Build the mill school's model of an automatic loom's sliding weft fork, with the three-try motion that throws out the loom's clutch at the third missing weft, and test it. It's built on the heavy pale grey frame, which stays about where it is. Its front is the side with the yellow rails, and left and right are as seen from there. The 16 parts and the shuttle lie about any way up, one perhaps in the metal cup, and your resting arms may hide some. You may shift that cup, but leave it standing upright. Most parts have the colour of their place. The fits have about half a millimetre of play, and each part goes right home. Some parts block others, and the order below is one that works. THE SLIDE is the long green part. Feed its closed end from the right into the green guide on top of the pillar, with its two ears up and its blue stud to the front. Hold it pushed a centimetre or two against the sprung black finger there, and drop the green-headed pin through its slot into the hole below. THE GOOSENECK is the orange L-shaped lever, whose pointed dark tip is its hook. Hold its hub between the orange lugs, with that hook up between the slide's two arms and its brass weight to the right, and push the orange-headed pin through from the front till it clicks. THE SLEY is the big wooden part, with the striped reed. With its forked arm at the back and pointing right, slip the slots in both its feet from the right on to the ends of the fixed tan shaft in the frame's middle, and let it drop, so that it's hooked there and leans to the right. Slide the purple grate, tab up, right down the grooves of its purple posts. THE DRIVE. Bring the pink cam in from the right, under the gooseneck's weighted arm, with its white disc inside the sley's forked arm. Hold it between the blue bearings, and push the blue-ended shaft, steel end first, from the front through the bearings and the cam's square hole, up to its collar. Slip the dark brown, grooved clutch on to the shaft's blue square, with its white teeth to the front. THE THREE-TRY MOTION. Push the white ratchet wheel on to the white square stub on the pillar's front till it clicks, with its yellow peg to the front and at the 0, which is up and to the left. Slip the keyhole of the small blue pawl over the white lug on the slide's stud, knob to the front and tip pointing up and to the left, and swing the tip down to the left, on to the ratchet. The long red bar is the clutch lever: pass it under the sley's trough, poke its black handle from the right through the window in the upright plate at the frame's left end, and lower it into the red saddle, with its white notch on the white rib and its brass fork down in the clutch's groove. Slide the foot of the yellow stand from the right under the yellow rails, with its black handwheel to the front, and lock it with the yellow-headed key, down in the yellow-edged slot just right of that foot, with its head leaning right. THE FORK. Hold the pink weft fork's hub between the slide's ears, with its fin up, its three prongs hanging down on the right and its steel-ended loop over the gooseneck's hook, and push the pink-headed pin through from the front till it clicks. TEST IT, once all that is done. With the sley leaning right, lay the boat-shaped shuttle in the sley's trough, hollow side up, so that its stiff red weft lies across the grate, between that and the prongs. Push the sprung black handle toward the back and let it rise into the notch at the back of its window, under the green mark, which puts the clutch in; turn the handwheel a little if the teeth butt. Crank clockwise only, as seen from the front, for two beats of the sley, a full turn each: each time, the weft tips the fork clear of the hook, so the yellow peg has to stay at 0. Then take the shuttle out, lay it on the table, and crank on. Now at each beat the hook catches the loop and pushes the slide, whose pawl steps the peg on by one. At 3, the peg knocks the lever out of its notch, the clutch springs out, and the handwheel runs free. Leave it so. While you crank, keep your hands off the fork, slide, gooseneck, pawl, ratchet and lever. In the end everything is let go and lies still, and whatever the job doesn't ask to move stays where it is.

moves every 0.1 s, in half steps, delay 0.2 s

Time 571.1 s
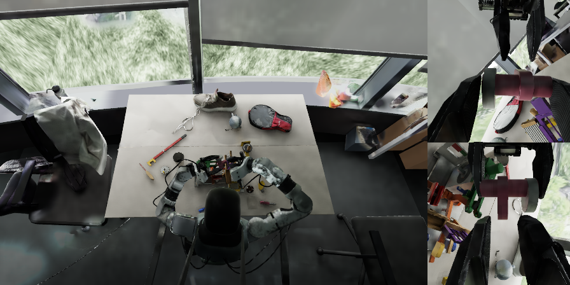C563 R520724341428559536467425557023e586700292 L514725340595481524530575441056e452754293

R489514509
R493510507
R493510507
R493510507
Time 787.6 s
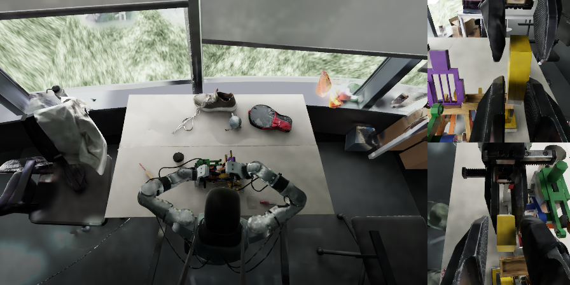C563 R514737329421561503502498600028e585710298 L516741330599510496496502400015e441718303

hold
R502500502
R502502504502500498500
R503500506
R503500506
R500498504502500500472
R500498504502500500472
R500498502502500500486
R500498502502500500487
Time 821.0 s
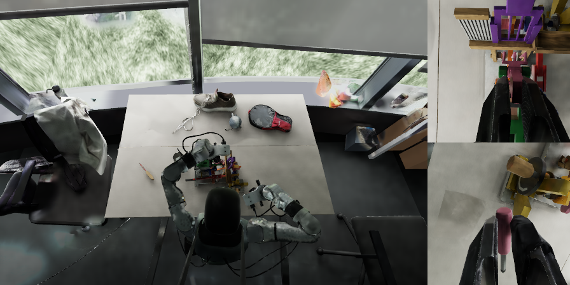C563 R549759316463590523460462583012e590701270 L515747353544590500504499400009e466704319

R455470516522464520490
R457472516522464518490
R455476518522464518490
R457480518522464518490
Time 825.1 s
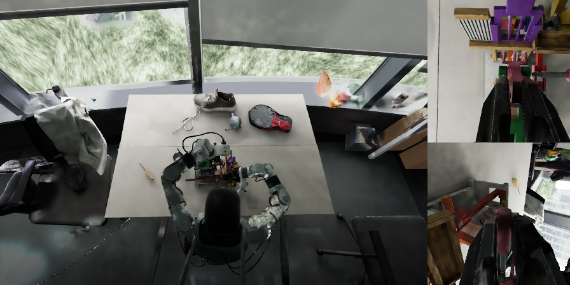C563 R514752330412548494452412496012e578735303 L515747353544590500504499400009e466704319

R501504510
R501506510
R501506512
R501504514
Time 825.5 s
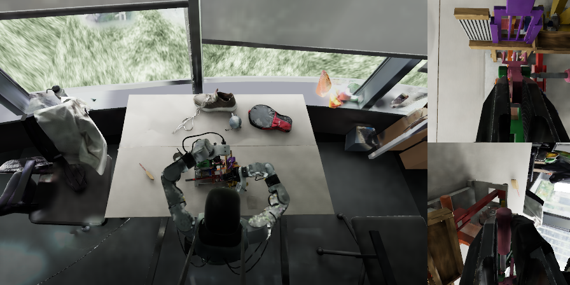C563 R514752330412548492453412495012e577734303 L515747353544590500504499400009e466704319

R501504516
R500502518500506498490
R500500500500500500490
hold
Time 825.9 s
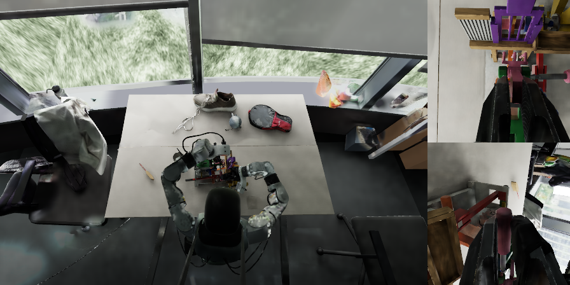C563 R514752330413548490453412494012e576734304 L515747353544590501504499400009e466704319

hold
hold
hold
R502502502
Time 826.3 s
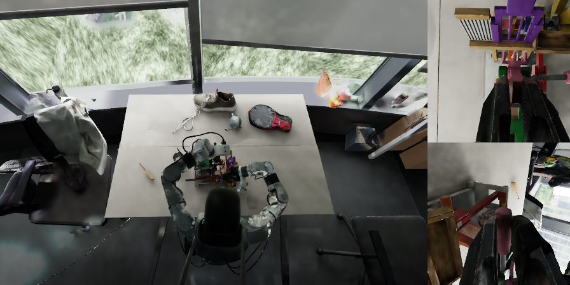C563 R514752330413548491453412494012e576734304 L515747353544590501504499400009e466704319

R502502500
R502502498
R502502496
R502502496502506500490
R502504498502512500490
R500504498504508498490
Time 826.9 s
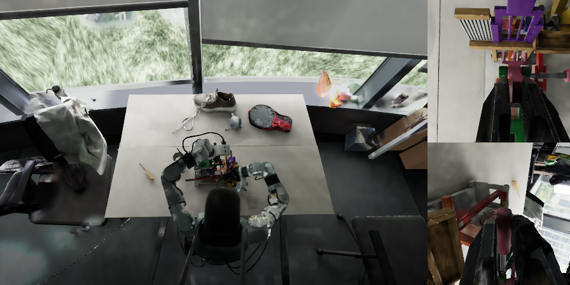C563 R515753330412548493452412496012e577735303 L515747353544590501504499400009e466704319

hold
hold
hold
hold
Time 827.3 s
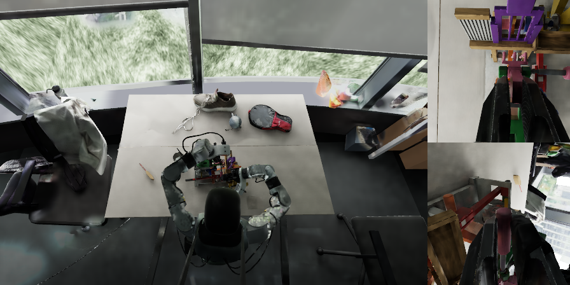C563 R514753330412548497452412497012e578735301 L515747353544590501504499400009e466704319

hold
R500500500
R500500502
R501500506500498502490
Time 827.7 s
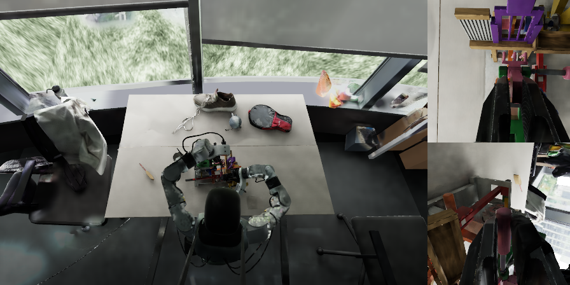C563 R515753331413549497451413496012e578736301 L515747353544590501504499400009e466704319

R499500508
R497498510
R499498510
R499498512
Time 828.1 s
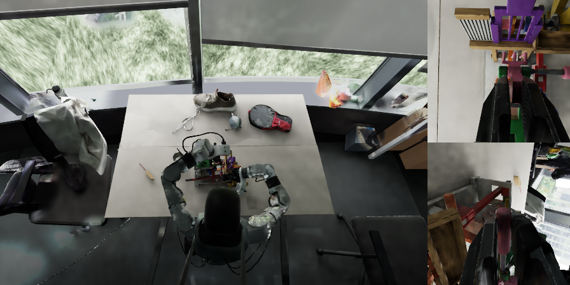C563 R515753331412548496452412495012e578736302 L515747353544590501504499400009e466704319

R499500512
R499500512
R499500512
R499500512
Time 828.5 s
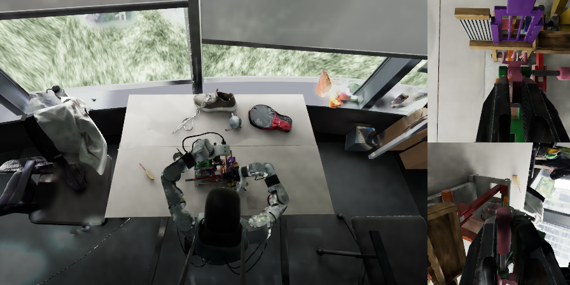C563 R514753332412548496453412495012e576735303 L515747353544590501504499400009e466704319

R499500512
R499500512
R499500512
R499502512
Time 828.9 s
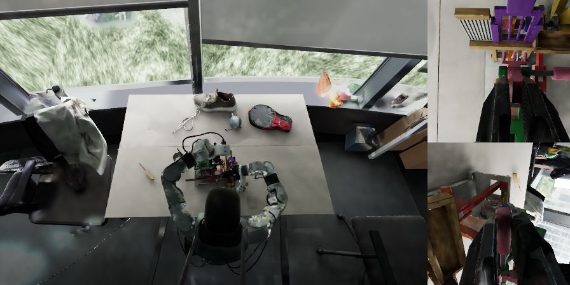C563 R514753334412548496453412495012e575735304 L515747353544590501504499400009e466704319

R499502512
R499502512
R499502512
R499502510
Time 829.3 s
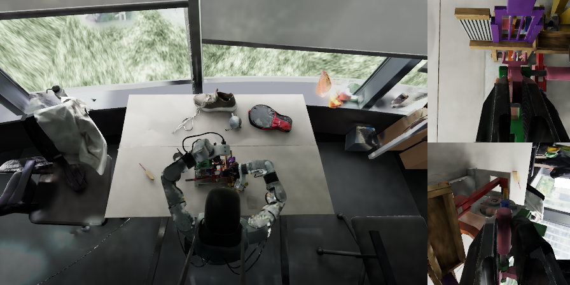C563 R514753336412547496453412495012e574734306 L515747353544590501504499400009e466704319

R499502510
R499502510
R499502512
R499500512
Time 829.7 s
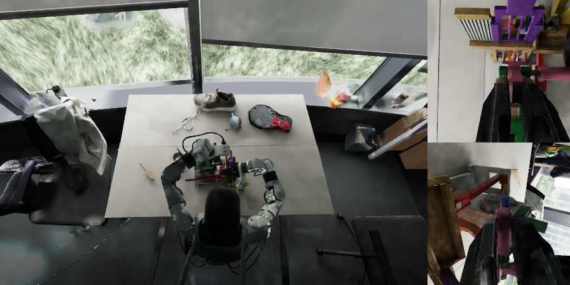C563 R514753337412547496453412495012e573734307 L514747353544590501504499400009e466704319

R499500512
R499500510
R499500508
R501500508e501484506
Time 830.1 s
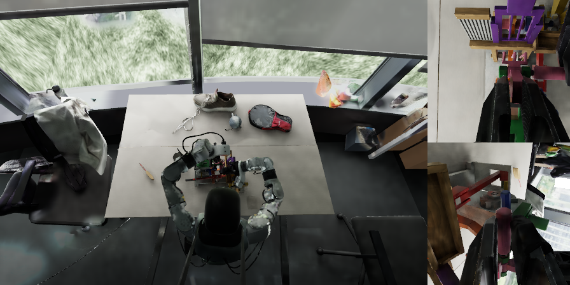C563 R514753339412547496453412496012e571733309 L514747353544590501504499400009e466704319

R501500508e503484506
R501502506
R501500506
R501500506
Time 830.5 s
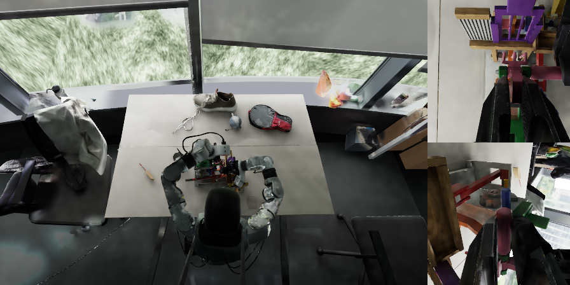C563 R514753339412547495453412495012e571732309 L514747353544590501504499400009e466704319

R501500506
R501500506
R501500506
R501500506
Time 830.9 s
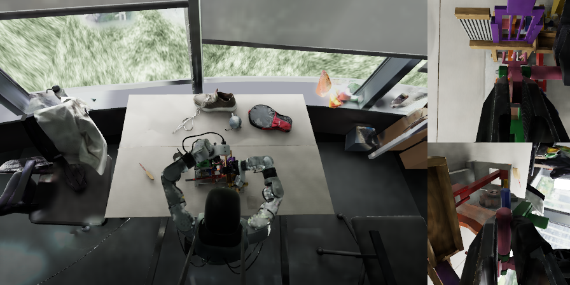C563 R514753339412548495453412495012e571731310 L514747353544590501504499400009e466704319

R501500506
R500500500500500500490
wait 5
R500500504
hold
hold
hold
hold
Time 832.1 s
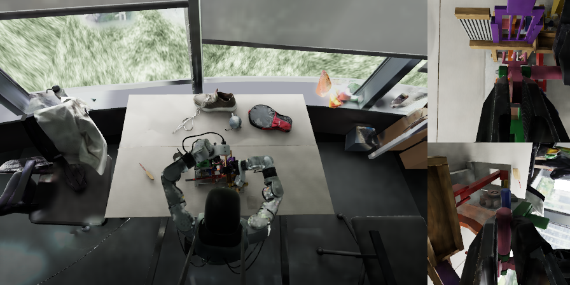C563 R514753339412548494453412495012e570731310 L514747353544590501504499400009e466704319

hold
R498500504
R500500504
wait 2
R498500502
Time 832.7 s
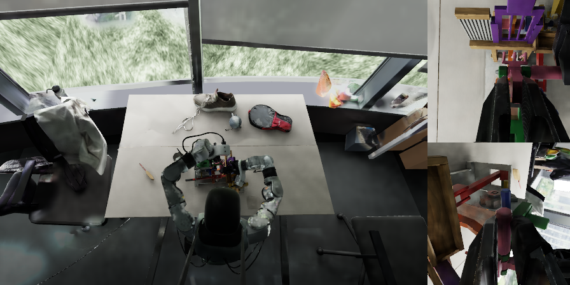C563 R514753339412547494453412495012e570731310 L514747353544590501504499400009e466704319

hold
hold
hold
hold
R500500502
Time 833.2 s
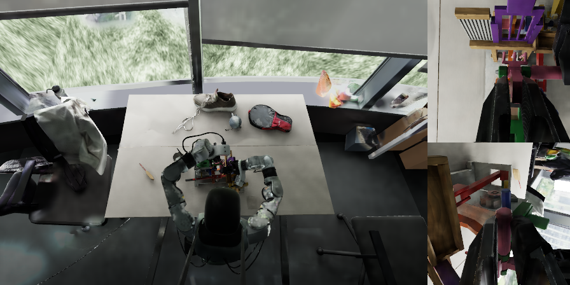C563 R514753339412548494453412495012e570731310 L514747353544590501504499400009e466704319

hold
hold
R500500500500500500490
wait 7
R500500498 L500500500500500500514
R500500496 L500500500500500500510
L500500500500500500506
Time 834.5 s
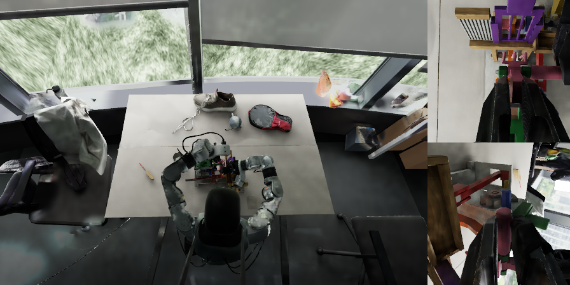C563 R514753339413548494452412494012e570731310 L514747353544590501504499400010e466704319

hold
R500500498498500502514
R500500498498500502510
R500500496500500502506
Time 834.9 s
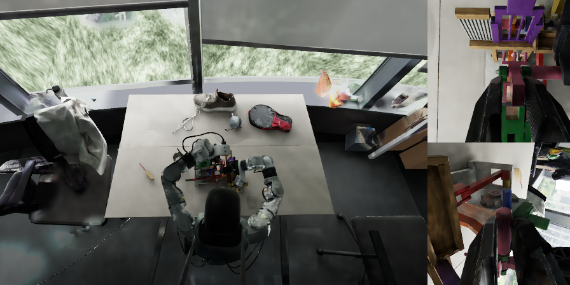C563 R514753339413549495452413494014e571731310 L514747353544590501504499400018e466704319

R499498490
R497498492
R498498498
hold
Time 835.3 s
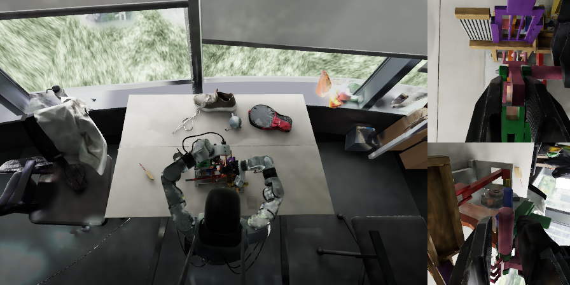C563 R514753339413548495452412495021e571731309 L514747353544590501504499400018e466704319

hold
hold
hold
hold
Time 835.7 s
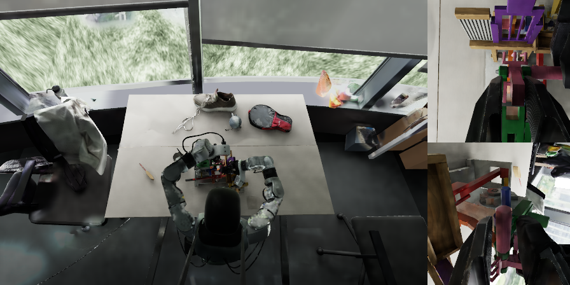C563 R514753340412548496452412495021e571731309 L514747353544590501504499400018e466704319

R512494499 L496490500
R522488498500498500500 L490478499
R540478494496502502500 L480466498
R553472491494508505500 L472462499500500502500
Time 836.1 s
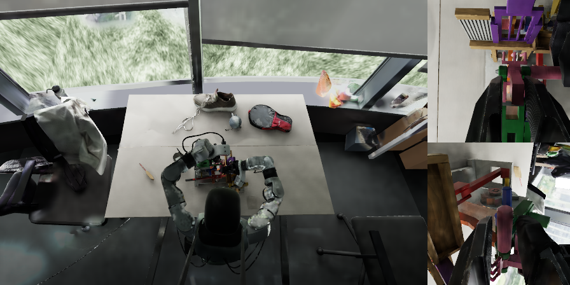C563 R515752339412548496452412495021e573730308 L514746353545589500503499400018e465703319

R557472485491520509500 L449470495505508512500
R552476475487528513500 L431478492508514521500
R542482474485532515500 L417490488511520527520
R530480477488530517500 L416498486509522529520
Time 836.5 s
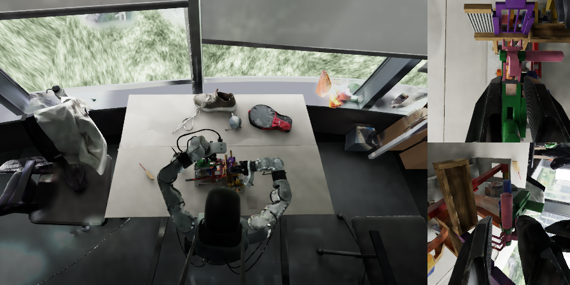C563 R525749338411546501454411502021e579728304 L508739352543590501502500400018e462700316

R521480486491524515500 L431504488508520525511
R523480490491524513500 L433508490508520525500
R529482491491528513500 L425510489509520527500
R527486491491526511500 L433510490508516523500
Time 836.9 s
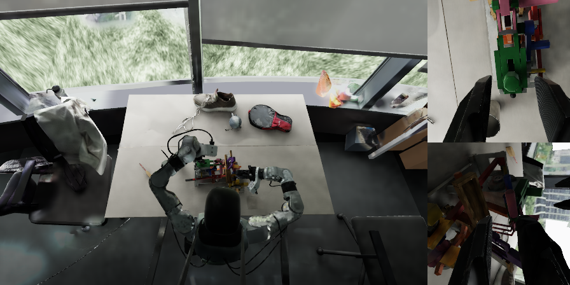C563 R532747334409539516464409519021e589726291 L494738350529596502488506401037e455697311

R528484493493526513500 L433516490508518525500
R530484493491528515500 L429520488509522527500
R530488493491526511500 L435518492506518526500
R528486497493524513500 L435524490506520526500
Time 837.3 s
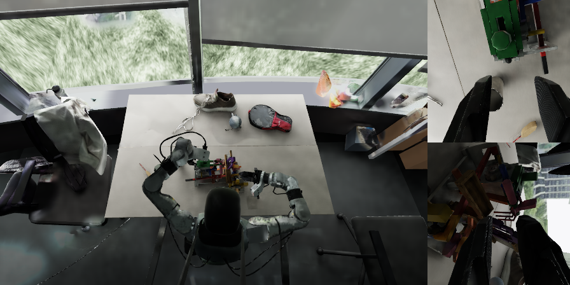C563 R538746332411535529474409531021e592722283 L481740347516599505477508403037e449697306

R530488497491528513500 L431528490508520525500
R530492497491526511500 L433528490508518523500
R530490499491526511500 L435536490506518526500
R532492501491528513500 L431542490506520526500
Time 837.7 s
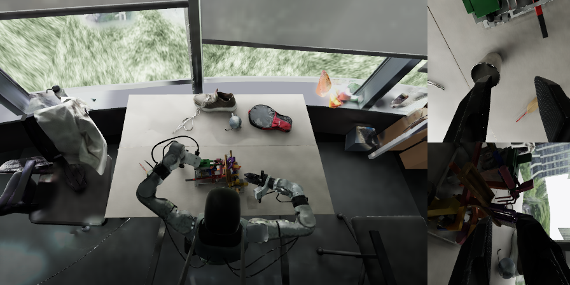C563 R544745331414532541485409540021e593717276 L469743345503600509466509406037e444699301

R532494501491526511500 L433542490504520526500
R530494501491526511500 L435546490504520524500
R532496503491526511500 L435550490506520524500
R536502501487528509500 L433552488506518524500
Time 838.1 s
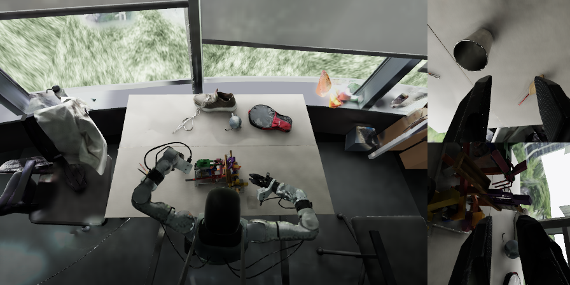C563 R549743332419528552498411545021e593711273 L458749343491599514454508411037e440702295

R536504503487528509500 L435554490506520526500
R537506505487528509500 L435556490506520526500
R537506505487528511500 L435558490504520524500
R539508505487530509500 L437560490504518524500
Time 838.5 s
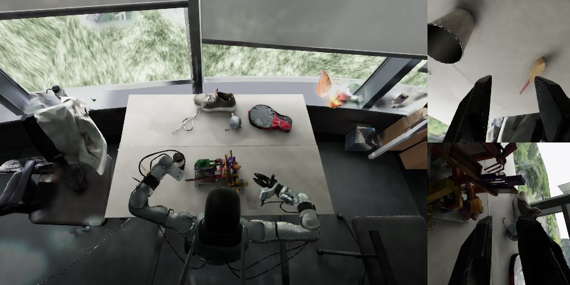C563 R554743332426527562511414550021e592705271 L447758341480596520444506417037e437704291

R541508504485530509500 L437562490504518522500
R541510506485530509500 L435562490506516522500
R541510508485530509500 L437564494506516520500
R543512508485530509500 L437566496504514520500
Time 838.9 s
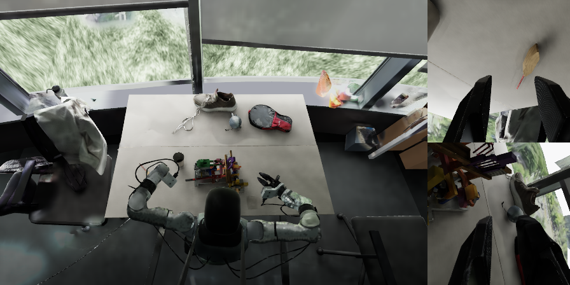C563 R560743333436526572525419552021e591702271 L436768340472592526435502424037e436706289

R543512508487528509500 L438566498504512520500
R549514512485534509500 L457542496503508514500
R556516515481538512500 L475520494501502508500
R560520519479542512500 L489506493
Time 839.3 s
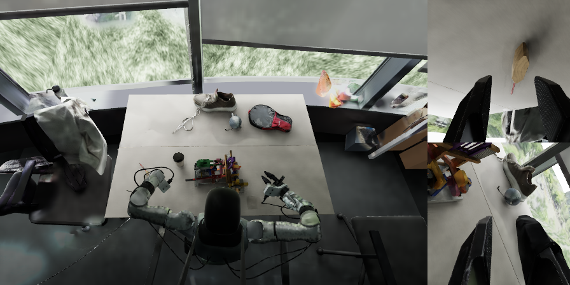C563 R566744336446527580540424552021e590701271 L428779340466588532429498429037e436708291

R560520521479542514500 L491508491
R562520522479542514500 L493508491
R562520522477542514500 L493508493
R560520523479540512500 L495506494
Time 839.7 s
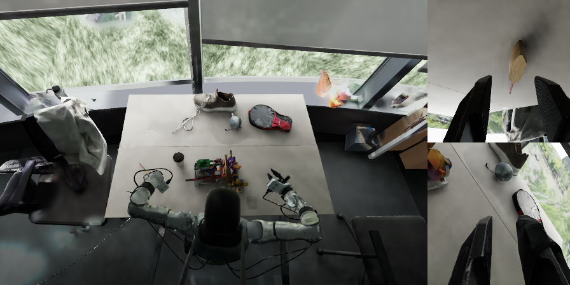C563 R575746340463531588559435548021e590700271 L427779340465588532430498429037e436709291

R550518522483534510500 L497504494
R544514518487528507500 L498502496
R527510510490516505500
R523508508492514503500
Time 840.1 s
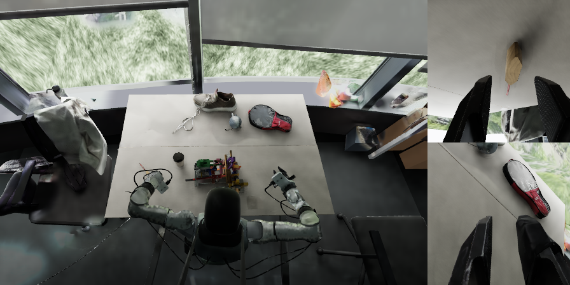C563 R583748344479538590573444540021e590701271 L426779339464588532430497429037e436709291

R521506508492512503500
R523506510492512503500
R521506508494512503500
R523506508494512501500
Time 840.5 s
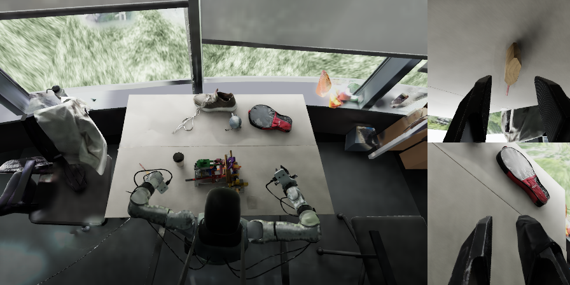C563 R586749346484541590577449537021e590702271 L426779339464588531430497429037e436709291

R523506508494512501500
R523504508494512501500
R518502504496508498500
R512500501
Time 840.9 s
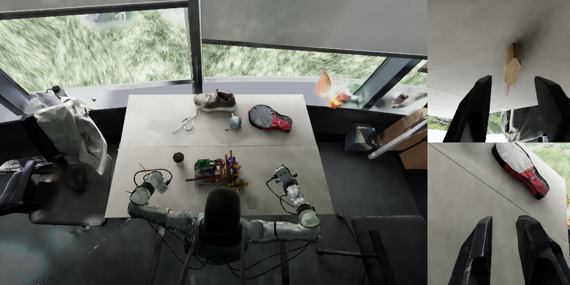C563 R589751348489543590581452533021e591702271 L426779339464588531430497429037e436709291

R510500499
R508500499
R508500501
R508500499
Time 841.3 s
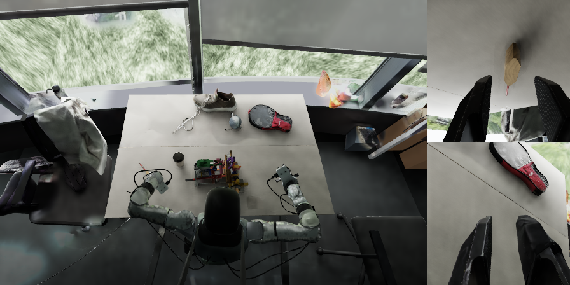C563 R589751348491544589581452532021e591703271 L426779339464588531430497429037e436709291

R506500499
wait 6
L497512506
L493522513502500498500
L491520511
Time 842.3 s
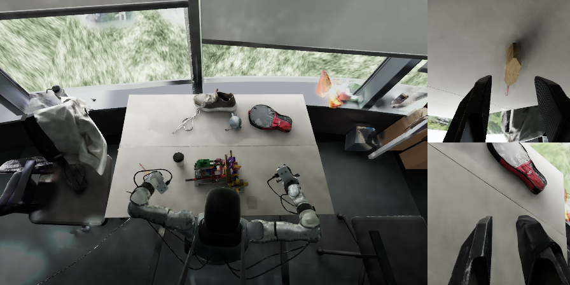C563 R590751348491544589581451532021e591703271 L426780339464588531429497429037e436709292

L491516511
L493516509
L493516509
L491514507
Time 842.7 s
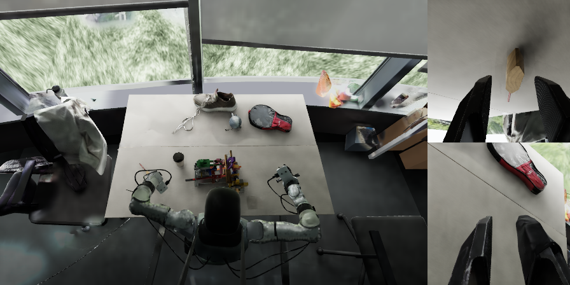C563 R590751348491544589581451532021e591703271 L425784341465588532428497430037e437711295

L493510507
L495510507
L495512507
L494512505
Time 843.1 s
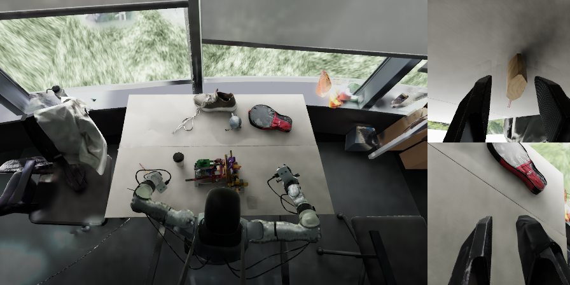C563 R590751348491544589581451532021e591703271 L424786342465588532429497430037e437712297

L494506503
L496500500
hold
hold
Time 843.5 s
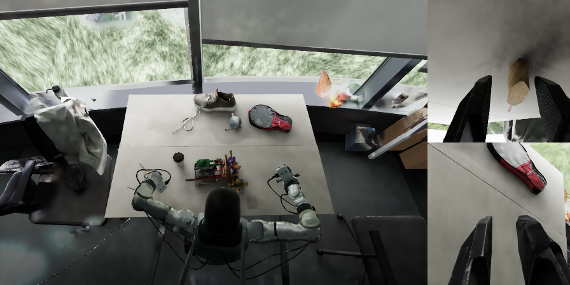C563 R590751348491544589581451532021e591703271 L424787342465588532429497430037e438713298

L494498501500498502500
L492496499
L494496501
L496496500
L498496502500498502463
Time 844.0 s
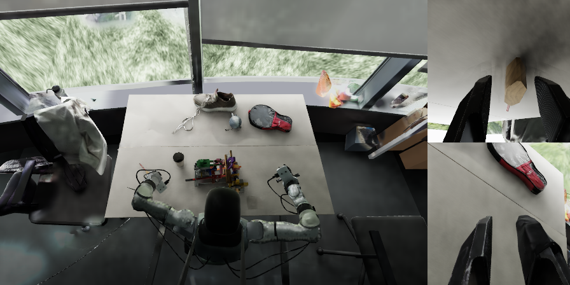C563 R590751348491544589581451532021e591703271 L423787342464588532429497429037e438713298

L498496502500500502463
L500496502500500502478
L500496504500500500485
L500498502500500500485
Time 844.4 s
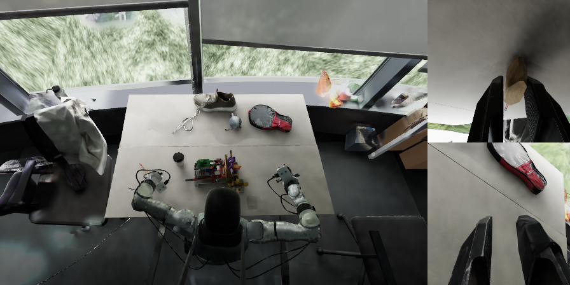C563 R590751348491544589581451532021e591703271 L423787342464588532429497429016e438713298

L498500502500500500485
L500500500
hold
hold
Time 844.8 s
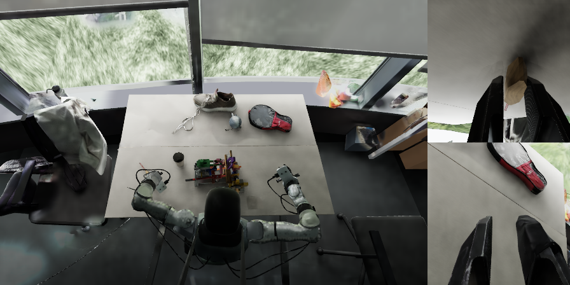C563 R590751348491544589581451532021e591702271 L423787342464588532429497429016e438712297

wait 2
R488494499504492496500 L500486500
R478488498507484491500 L498474500
R460482498511474485500 L510452497505502488490
R449482495512466481500 L522440498510508475490
R443480493514462479510 L536436499515510465490
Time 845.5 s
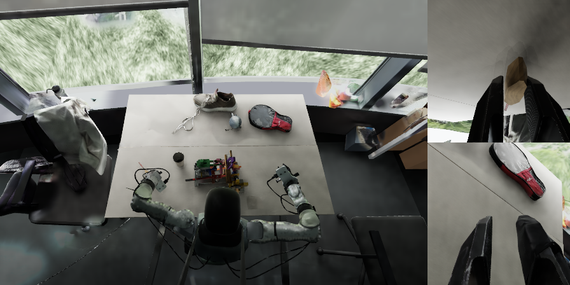C563 R587748348486541590576446536021e590702271 L422783342466588533430499428016e437711294

R443478493516462478510 L546444500514514461490
R443476493516462478505 L550446501516514460490
R441474493516462478500 L551448503516514458490
R441470495516462478500 L551446505518512458490
